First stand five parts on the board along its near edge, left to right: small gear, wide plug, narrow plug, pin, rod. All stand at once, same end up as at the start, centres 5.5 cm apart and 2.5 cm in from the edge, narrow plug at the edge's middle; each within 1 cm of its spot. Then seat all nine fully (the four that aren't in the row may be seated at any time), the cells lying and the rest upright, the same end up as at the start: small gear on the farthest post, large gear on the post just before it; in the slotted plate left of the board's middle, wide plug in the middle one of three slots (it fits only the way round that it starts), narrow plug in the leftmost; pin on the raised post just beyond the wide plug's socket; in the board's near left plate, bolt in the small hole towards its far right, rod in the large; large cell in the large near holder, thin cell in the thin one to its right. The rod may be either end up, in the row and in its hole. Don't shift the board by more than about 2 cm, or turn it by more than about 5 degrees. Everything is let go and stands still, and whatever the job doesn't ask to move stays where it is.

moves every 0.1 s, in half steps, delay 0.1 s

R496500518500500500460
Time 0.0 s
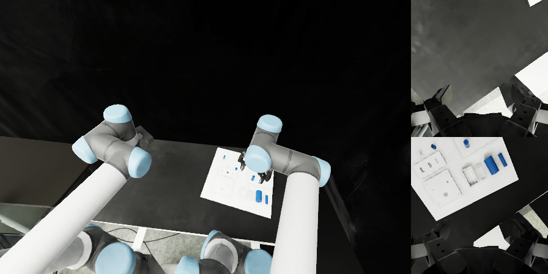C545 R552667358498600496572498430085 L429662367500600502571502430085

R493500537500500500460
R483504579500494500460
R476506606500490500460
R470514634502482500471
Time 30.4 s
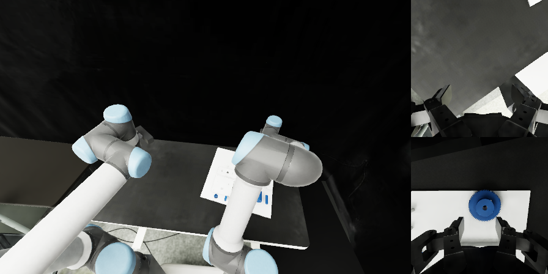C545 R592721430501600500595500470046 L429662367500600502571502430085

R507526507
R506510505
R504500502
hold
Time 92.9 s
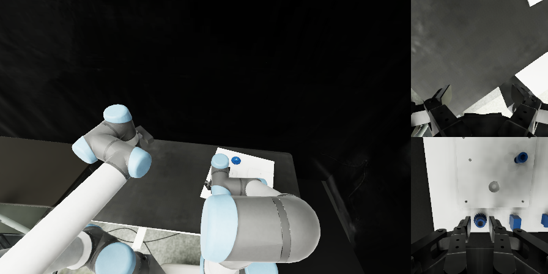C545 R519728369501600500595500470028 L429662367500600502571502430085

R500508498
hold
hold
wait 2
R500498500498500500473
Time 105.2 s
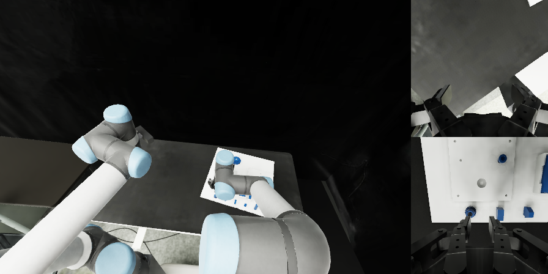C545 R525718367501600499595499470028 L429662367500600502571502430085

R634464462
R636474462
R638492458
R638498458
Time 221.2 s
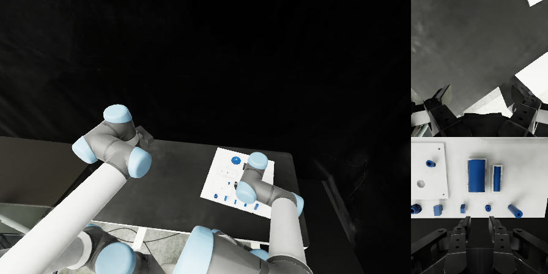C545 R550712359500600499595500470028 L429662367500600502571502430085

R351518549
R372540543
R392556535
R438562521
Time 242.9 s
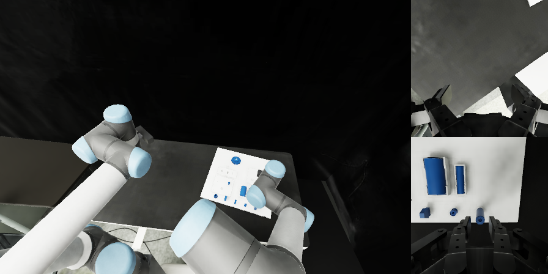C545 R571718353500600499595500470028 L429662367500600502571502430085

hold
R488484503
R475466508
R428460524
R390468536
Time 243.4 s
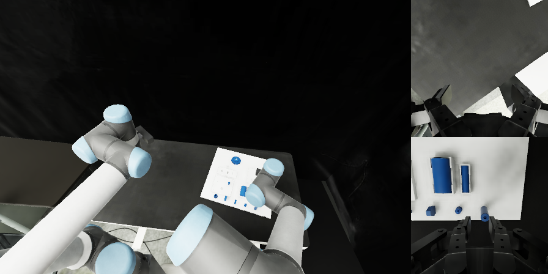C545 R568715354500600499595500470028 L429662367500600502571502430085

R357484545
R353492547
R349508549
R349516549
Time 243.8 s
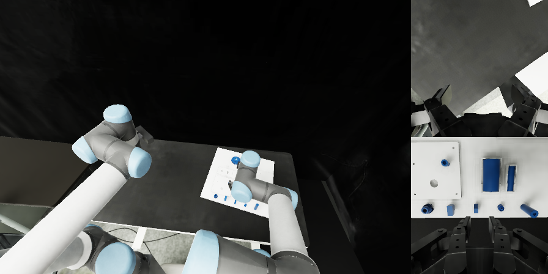C545 R543712361500600499595499470028 L429662367500600502571502430085

R370540543
R390556536
R438560523
R469550513
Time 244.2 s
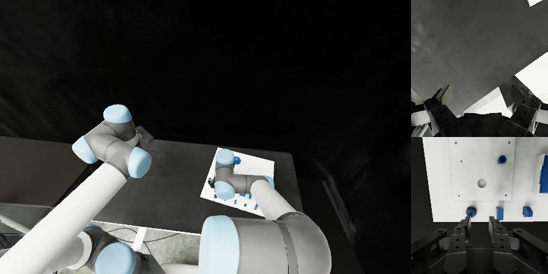C545 R521720368500600499595499470028 L429662367500600502571502430085

R496526504
R498512502
hold
hold
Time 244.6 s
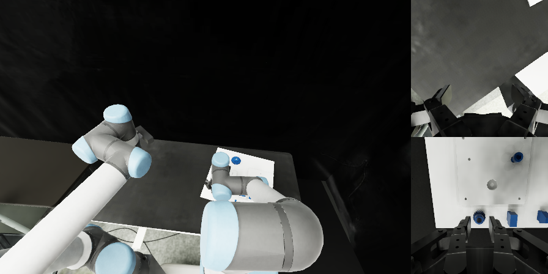C545 R519725369500600499595499470028 L429662367500600502571502430085

R498510500
R498520500
R498526500
R500522500
R500512500
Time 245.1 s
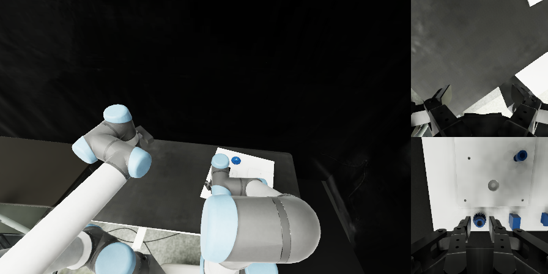C545 R519728369500600499595499470028 L429662367500600502571502430085

R498504500
hold
hold
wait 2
R500498500500500500473
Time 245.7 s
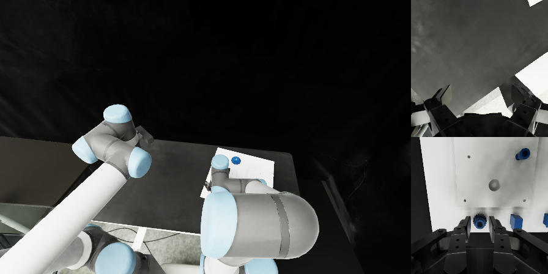C545 R519729369500600499595499470028 L429662367500600502571502430085

R500498500500500500473
R500498500500500500474
R500498502500500500487
R500478502500500500487
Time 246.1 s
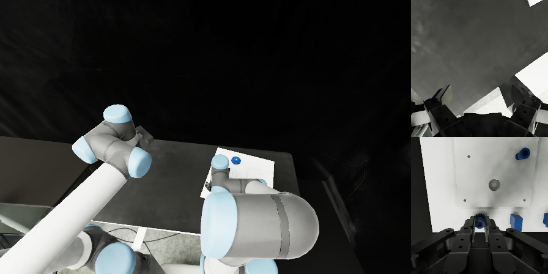C545 R518729369500600499595499470014 L429662367500600502571502430085

R500460502500500500487
R500444502
R500444502
R502462502
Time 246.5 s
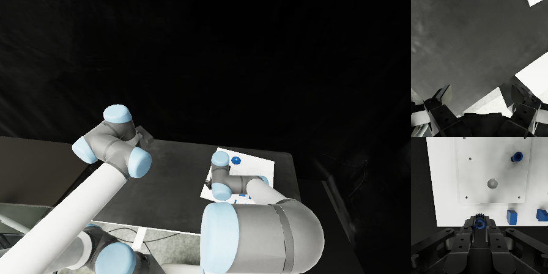C545 R518723368500600498595499470014 L429662367500600502571502430085

R502482502
hold
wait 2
R500514502
R500532502
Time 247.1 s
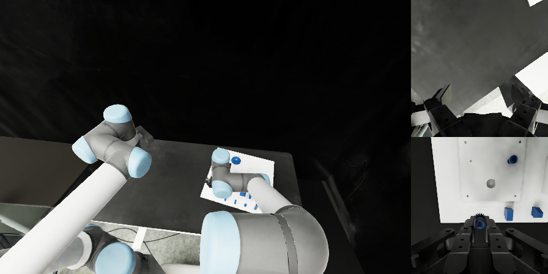C545 R519720369500600499595499470014 L429662367500600502571502430085

R500548500
R500552498
R500540496
R500526496
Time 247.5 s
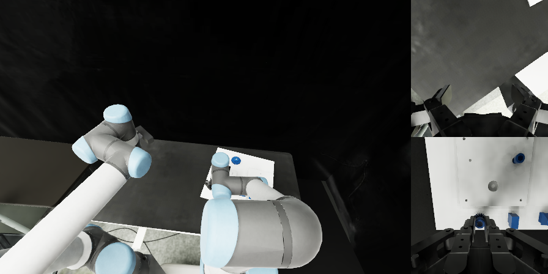C545 R519727369500600500595500470014 L429662367500600502571502430085

R500512496
R500508498
R500506498
R500504496
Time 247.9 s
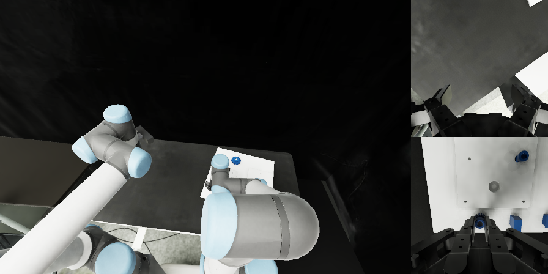C545 R519729369500600499595500470014 L429662367500600502571502430085

R500504498
R500504498
R500504498
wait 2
R500502498500500500514
R500500498500500500514
R500482498500500500514
R500464498500500500505
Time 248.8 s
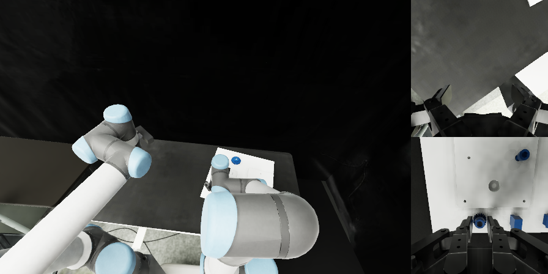C545 R519729369500600499595499470025 L429662367500600502571502430085

R527432492
R551414487
R594418476
R615438470
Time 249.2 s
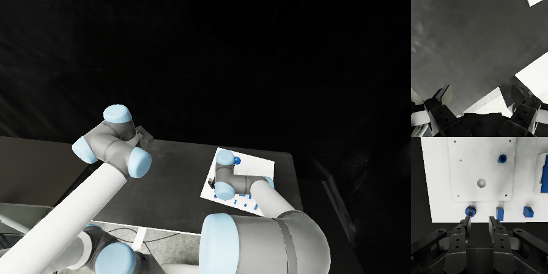C545 R525718367500600499595499470028 L429662367500600502571502430085

R634464462
R636476458
R638492456
R636500456
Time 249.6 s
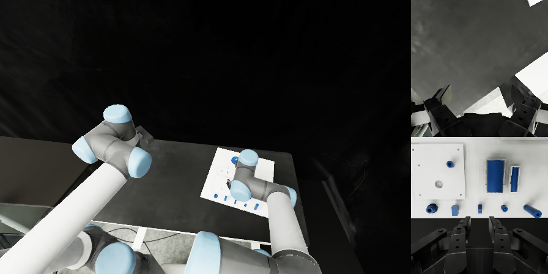C545 R548711360500600499595500470028 L429662367500600502571502430085

R618516462
R601526467
R560536479
R531536487
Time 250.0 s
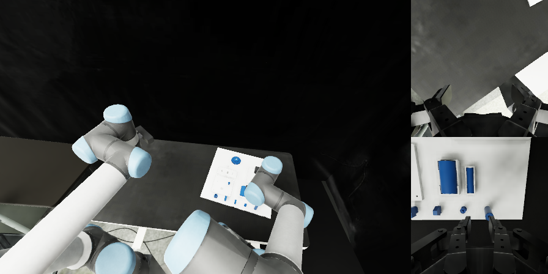C545 R567713354500600500595500470028 L429662367500600502571502430085

R506524497
R504510498
hold
hold
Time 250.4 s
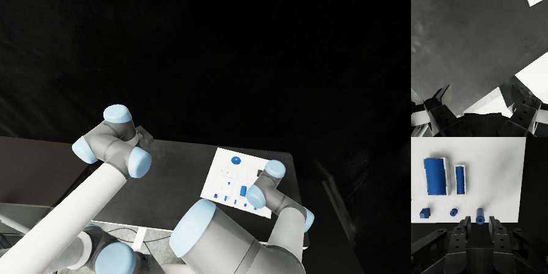C545 R571718353500600500595500470028 L429662367500600502571502430085

hold
R488484503
R475468508
R428462524
R390470536
R355484545
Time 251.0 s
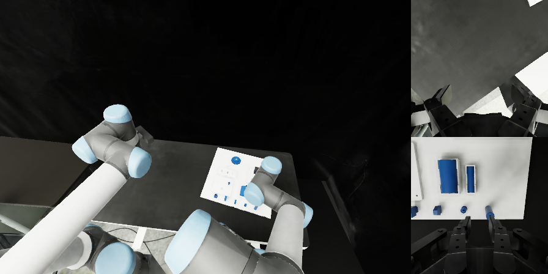C545 R567714354500600499595500470028 L429662367500600502571502430085

R349494547
R347508549
R347518551
R370540543
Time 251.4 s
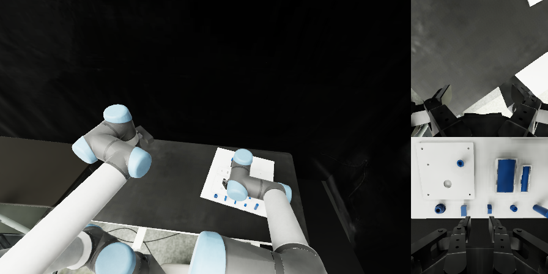C545 R536713363500600499595499470028 L429662367500600502571502430085

R390558536
R438560521
R467552511
R494528503
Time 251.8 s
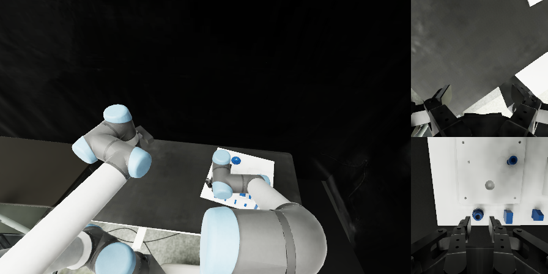C545 R519722369500600499595499470028 L429662367500600502571502430085

R496512502
hold
hold
R498510500
R498522500
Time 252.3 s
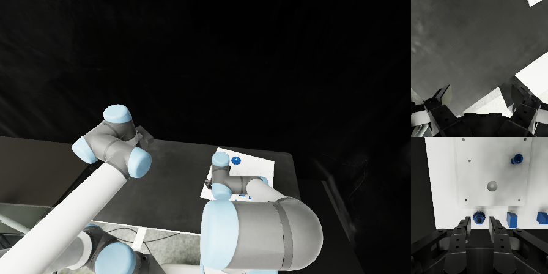C545 R519725369500600499595499470028 L429662367500600502571502430085

R498526498
R498522498
R498512498
R498506498
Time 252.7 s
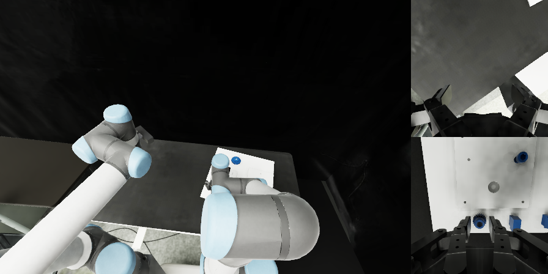C545 R519729369500600500595499470028 L429662367500600502571502430085

hold
hold
R498500498500500500473
R498498498500500500473
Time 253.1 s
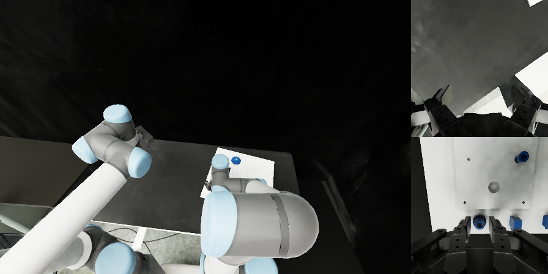C545 R519729369500600500595499470028 L429662367500600502571502430085

R498498500500500500475
R500498500500500500487
R500480500500500500487
R500462500500500500487
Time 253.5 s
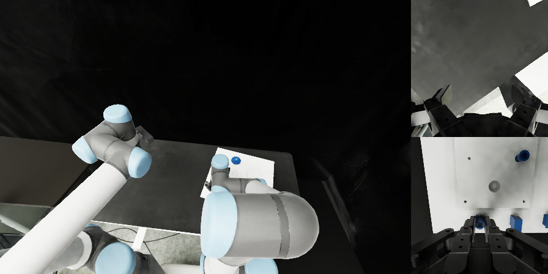C545 R519729369500600499595499470014 L429662367500600502571502430085

R500446502
R500444504
R500462504
R500480504
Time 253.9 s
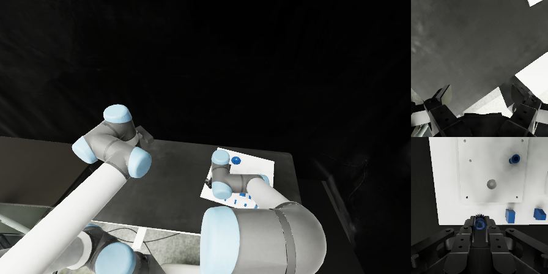C545 R519721369500600499595499470014 L429662367500600502571502430085

R500496502
R500496502
R500496502
R500496502
R500496502
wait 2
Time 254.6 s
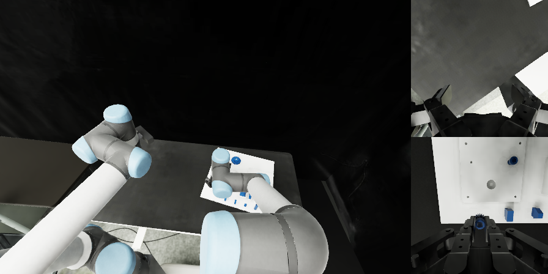C545 R519719369500600499595499470014 L429662367500600502571502430085

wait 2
R500516500
R500534500
R500548498
R500552496
R500540496
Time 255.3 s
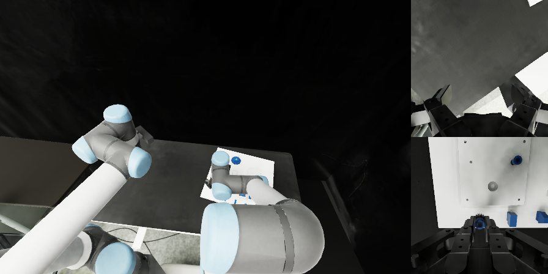C545 R519725369500600500595500470014 L429662367500600502571502430085

R500528496
R500514496
R500510496
R500506496
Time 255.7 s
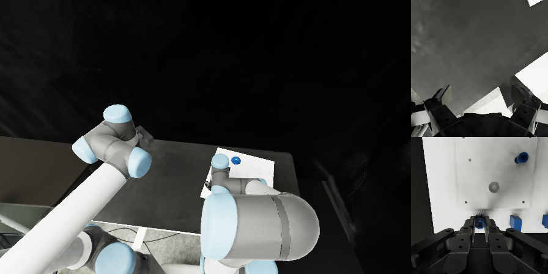C545 R519728369500600500595500470014 L429662367500600502571502430085

R500506496
R500504496
R500504496
R500504496
R500504496
R500504496
R500504498
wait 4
R500500500500500500514
